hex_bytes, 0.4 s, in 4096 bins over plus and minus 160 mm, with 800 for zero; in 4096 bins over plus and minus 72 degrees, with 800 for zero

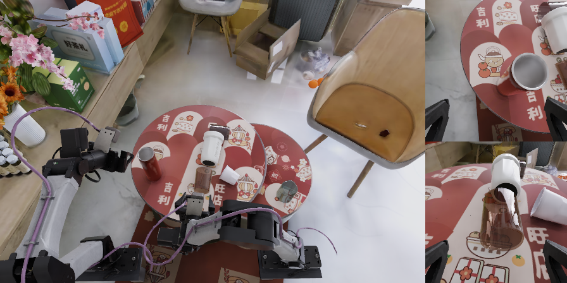R -43 900 331, 10 27 96, 99 -1 -11, 88. L -305 744 425, 31 73 61, 93 -11 -34, 89. Camera 975, 1 84 54, 100 -2 0

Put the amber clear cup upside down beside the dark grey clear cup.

7C38189DF83B7FD80E010800800800800800800021
